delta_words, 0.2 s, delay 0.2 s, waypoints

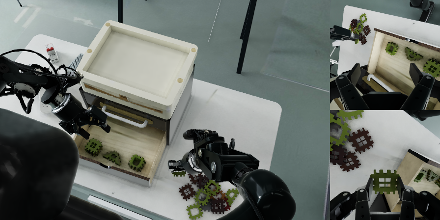R 49 1004 354, -32 93 16, -95 -31 -11, 47. L -208 869 420, 54 82 -22, -84 55 1, 86. Camera 1115, 0 86 50, 100 0 0

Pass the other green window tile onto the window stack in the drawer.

R left 72 up 94 away 11 tipaway 11 ccw 1 tipleft 21 close 11 L right 23 up 63 near 19 tipnear 14 ccw 9 tipright 13 open 1
